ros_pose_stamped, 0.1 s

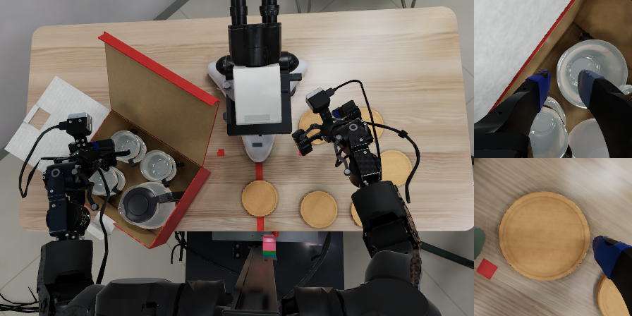R 358 -142 33, 36 23 -91, 51 -86 -1, 99. L 289 372 129, 48 5 -87, 10 -99 0, 26. Camera 143 -4 926, 14 7 -99, 1 -100 -7
right_pose: {position: {x: 0.3585, y: -0.1424, z: 0.0333}, orientation: {x: -0.942, y: -0.255, z: -0.208, w: 0.063}}
right_gripper: {position: 0.0986}
left_pose: {position: {x: 0.2888, y: 0.3716, z: 0.1291}, orientation: {x: -0.967, y: -0.049, z: -0.251, w: 0.014}}
left_gripper: {position: 0.0259}

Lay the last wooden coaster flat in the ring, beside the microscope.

right_pose: {position: {x: 0.3278, y: -0.1382, z: 0.0448}, orientation: {x: -0.935, y: -0.268, z: -0.216, w: 0.082}}
right_gripper: {position: 0.1000}
left_pose: {position: {x: 0.2888, y: 0.3715, z: 0.1292}, orientation: {x: -0.967, y: -0.050, z: -0.251, w: 0.014}}
left_gripper: {position: 0.0254}
